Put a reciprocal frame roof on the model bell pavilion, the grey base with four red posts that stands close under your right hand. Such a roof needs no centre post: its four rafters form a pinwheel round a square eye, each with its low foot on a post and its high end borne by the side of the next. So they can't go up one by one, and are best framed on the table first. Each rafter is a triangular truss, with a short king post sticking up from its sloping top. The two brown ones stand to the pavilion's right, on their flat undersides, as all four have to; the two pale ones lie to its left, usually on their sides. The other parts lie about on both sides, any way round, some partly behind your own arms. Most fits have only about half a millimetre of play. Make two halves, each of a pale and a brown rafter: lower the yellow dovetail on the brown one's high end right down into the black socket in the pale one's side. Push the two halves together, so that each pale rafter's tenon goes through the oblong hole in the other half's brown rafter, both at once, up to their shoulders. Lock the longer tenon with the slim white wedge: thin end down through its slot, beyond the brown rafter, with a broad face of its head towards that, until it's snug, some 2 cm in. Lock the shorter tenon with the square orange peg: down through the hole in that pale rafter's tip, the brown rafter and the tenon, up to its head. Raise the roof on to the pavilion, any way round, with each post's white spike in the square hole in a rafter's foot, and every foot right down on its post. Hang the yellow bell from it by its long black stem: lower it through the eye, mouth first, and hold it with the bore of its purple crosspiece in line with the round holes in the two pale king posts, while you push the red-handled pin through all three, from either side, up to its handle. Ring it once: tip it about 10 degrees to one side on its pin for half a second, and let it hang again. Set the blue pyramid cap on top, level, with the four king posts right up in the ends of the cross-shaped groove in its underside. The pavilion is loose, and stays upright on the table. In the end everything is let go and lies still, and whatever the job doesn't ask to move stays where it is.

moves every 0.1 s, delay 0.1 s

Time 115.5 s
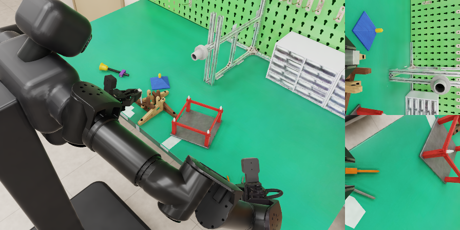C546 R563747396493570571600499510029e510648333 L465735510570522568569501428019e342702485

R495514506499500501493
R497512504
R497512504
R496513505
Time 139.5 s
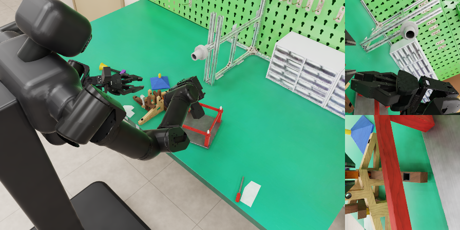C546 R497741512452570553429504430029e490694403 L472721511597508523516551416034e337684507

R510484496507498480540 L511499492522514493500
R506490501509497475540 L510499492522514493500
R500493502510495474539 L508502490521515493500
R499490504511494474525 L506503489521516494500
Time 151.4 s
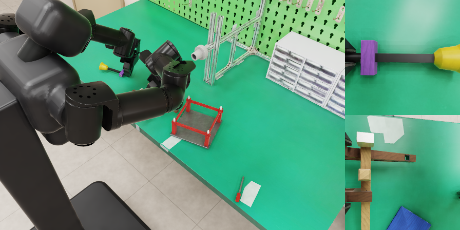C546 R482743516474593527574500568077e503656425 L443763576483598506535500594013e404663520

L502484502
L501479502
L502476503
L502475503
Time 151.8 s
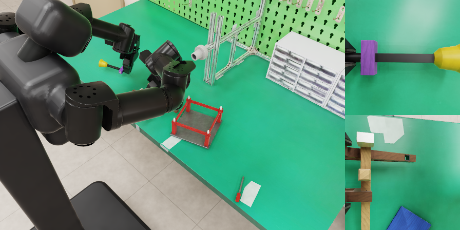C546 R482743516474593527574500568077e503656425 L443756576484598506534500594013e401658523

L502484502
L501493502
hold
L500499502
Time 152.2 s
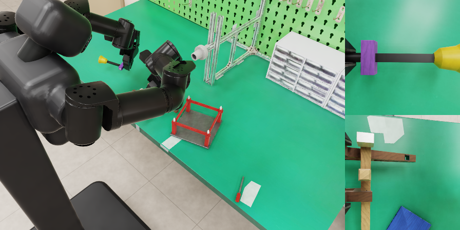C546 R482743516474593527574500568077e503656425 L444753576484598506535500594013e399655525

L500499502
L500499502
hold
hold
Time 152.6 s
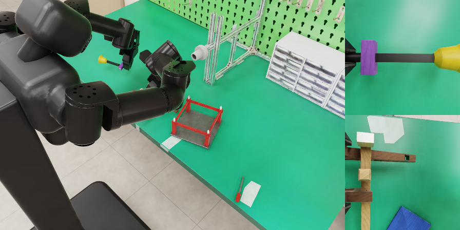C546 R482743516474593527574500568077e503656425 L443753577484598506534499594013e399655525

hold
hold
R498487494
R497473488
R498458485500502500500
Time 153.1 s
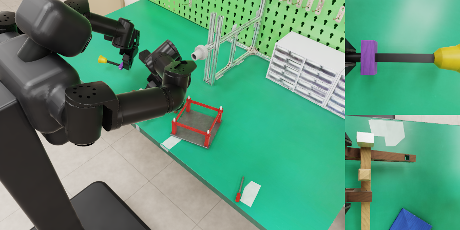C546 R481741514474593526574501567077e505655424 L443753577484598506534499594013e399655525

R500452482
R504450480502503499500
R509451478502505499500
R515454477501507500500
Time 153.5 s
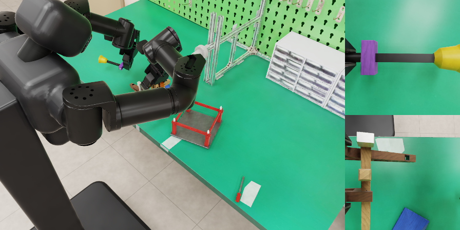C546 R481721504476593528578501563077e513647415 L443753577484598506534499594013e399655525

R519456477501509500500
R526461476501511500500
R530464475501512500500
R531473478501512499500
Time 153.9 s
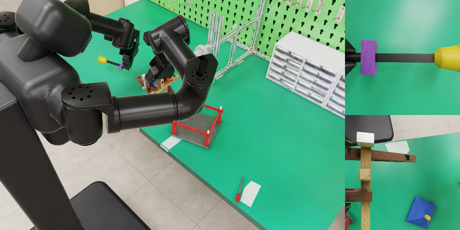C546 R491705493480593531587502550077e519642405 L443753577484598506534499594013e399655525

R529479483501511499500
R525484484500510500500e508485479
R527486484501510501500e508482478
R535486484501512499500
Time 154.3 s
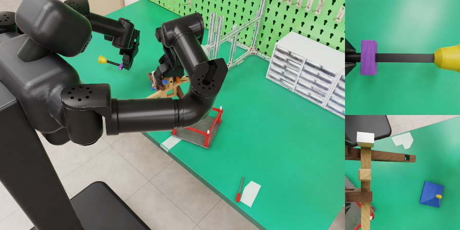C546 R499699487484593534592502539077e522640397 L443753577484598506534499594013e399655525

R532488484500512499500
R531493486500511500500
R534498488500512500500e503486481
R533501488500512500500e503484482
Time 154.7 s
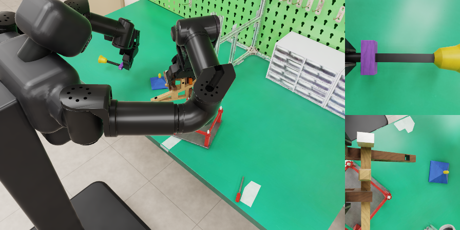C546 R513696480491593537598502521077e523637389 L443753577484598506534499594013e399655525

R533509493500510499500
R530519499500508499500
R524524499499507500500
R517528502499505501500
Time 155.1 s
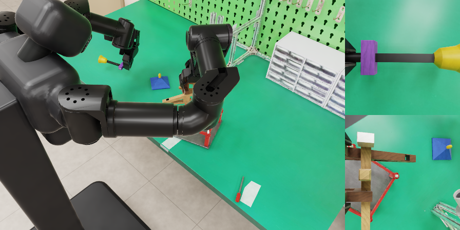C546 R525700479497592538600500509077e524635385 L443753577484598506534499594013e399655525

R512528506499503501500e499504506
R507527506e499502508
R507521504499501500500
R506515505
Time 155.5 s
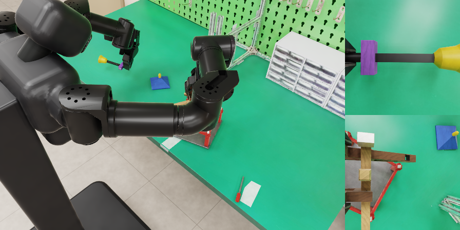C546 R531710481498592538600500505077e524638387 L443753577484598506534499594013e399655525

R502514504
R500512503
R501510502
R501509502
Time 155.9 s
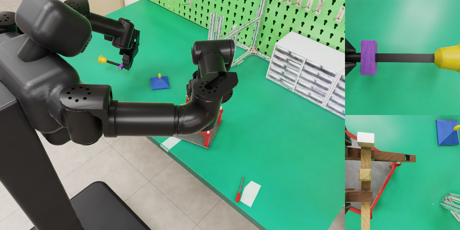C546 R532715483498593538600500505077e523640389 L443753577484598506534499594013e399655525

R501508502
R500508503
R500508502499501500500
R499506501
